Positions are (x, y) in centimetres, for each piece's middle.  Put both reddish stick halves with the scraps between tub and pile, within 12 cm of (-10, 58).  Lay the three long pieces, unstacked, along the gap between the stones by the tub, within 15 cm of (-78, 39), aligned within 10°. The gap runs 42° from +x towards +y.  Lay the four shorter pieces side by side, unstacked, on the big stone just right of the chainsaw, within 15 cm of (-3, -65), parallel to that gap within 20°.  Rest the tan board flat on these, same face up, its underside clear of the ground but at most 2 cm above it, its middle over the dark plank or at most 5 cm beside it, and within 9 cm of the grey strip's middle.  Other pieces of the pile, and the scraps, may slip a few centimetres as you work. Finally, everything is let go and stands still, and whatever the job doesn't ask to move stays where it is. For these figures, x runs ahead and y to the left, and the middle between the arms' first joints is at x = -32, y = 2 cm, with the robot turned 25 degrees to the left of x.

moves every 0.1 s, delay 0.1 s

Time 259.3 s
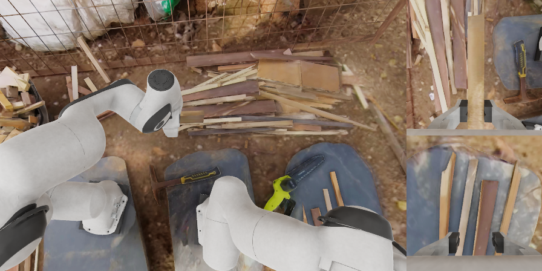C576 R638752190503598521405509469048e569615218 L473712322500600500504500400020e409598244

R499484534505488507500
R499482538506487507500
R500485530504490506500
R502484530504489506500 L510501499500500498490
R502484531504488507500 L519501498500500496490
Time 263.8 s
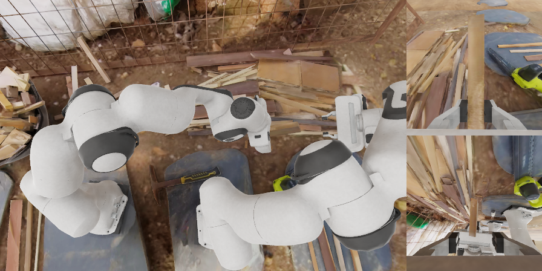C576 R609706309415553505499507400048e570618251 L565722310549587501503499400020e442626287

R498512495492497502500 L505506496
R498514493492498501500 L504505497
R497514492492498501500 L503503499
R496514492492498500500
R495514492492498500500 L500499502
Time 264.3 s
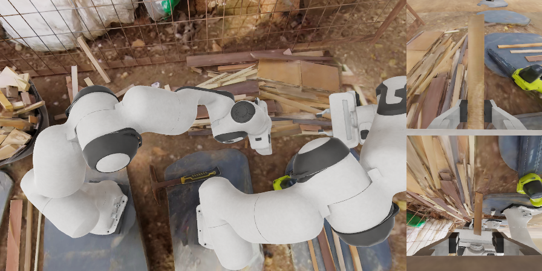C576 R606707311414551502502507400048e570619252 L566724308550587502504500400020e443627287

R495514493492498499500 L499498502
R496514493493499499500 L499498500
R498513493493499498500
R501511492493499498500 L498499499
R503509492493499498500 L498499499
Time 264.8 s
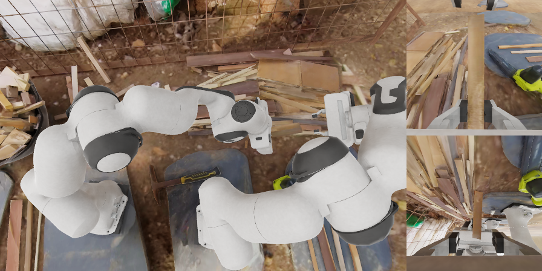C576 R603709311413549501503506400048e569619252 L566723309550586502504500400020e443628287

R504508492493499498500 L498499499
R504508492493499498500 L498499499
R504508492493499498500 L498499499
R504507493494500498500 L498499499
R503506496496500499500 L498499499
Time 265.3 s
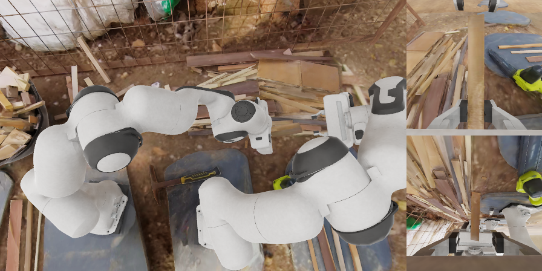C576 R603709310414550498504503400048e569619252 L566723309550586502504500400020e443628287

R502504498 L498499499
R502503499 L498499499
R501502500 L498499499
R501501501 L498499499
R502500501
